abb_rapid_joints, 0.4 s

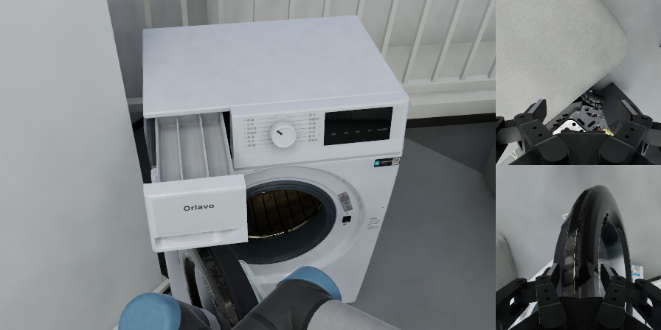R joints -186 -96 119 -111 -118 218, 407 -276 227, -9 -47 -88, 66 63 -40, 50. L joints -204 -116 117 -90 -90 17, 329 250 303, -3 1 -100, -65 -76 2, 85. Camera 172 8 1021, 44 -56 -70, -78 -62 1
T_ROB_R: MoveAbsJ [-185.5,-95.9,119.1,-110.9,-118.5,217.6], vmax, fine, tool0;
T_ROB_R: g_MoveTo 50.2;
T_ROB_L: MoveAbsJ [-204.2,-115.5,117.0,-89.6,-90.1,16.7], vmax, fine, tool0;
T_ROB_L: g_MoveTo 85.0;

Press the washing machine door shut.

T_ROB_R: MoveAbsJ [-191.8,-101.6,125.9,-119.7,-118.0,202.0], vmax, fine, tool0;
T_ROB_R: g_MoveTo 50.0;
